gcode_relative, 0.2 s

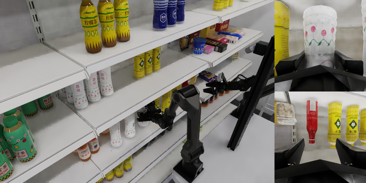R 242 -210 164, 87 31 -38, -34 94 0, 70. L 393 235 111, 91 -15 -38, 16 99 1, 56. Camera -262 885 928, 60 -55 -58, -68 -74 0

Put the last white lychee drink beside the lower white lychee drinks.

T1 G91 G1 X0.0 Y0.0 Z0.0 A0.0 B0.0 C0.0 S70.1
T2 G91 G1 X-1.8 Y0.3 Z-4.9 A0.1 B0.5 C0.0 S78.3
